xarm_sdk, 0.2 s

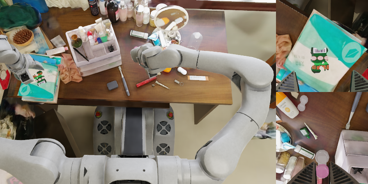R 569 -12 216, 55 19 -81, -41 91 -7, 24. L 468 498 158, 15 9 -98, -50 87 0, 101. Camera -13 -10 1306, 32 -1 -95, 1 -100 1
right.set_servo_cartesian([569.4, -12.3, 215.6, -175.2, 35.1, -153.0])
right.set_gripper_position(167)
left.set_servo_cartesian([467.7, 498.3, 157.8, 179.9, 10.0, -150.0])
left.set_gripper_position(718)

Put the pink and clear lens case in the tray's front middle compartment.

right.set_servo_cartesian([568.0, 55.3, 220.6, -177.0, 42.8, -155.7])
right.set_gripper_position(142)
left.set_servo_cartesian([467.7, 498.5, 157.8, 179.9, 10.0, -150.0])
left.set_gripper_position(726)
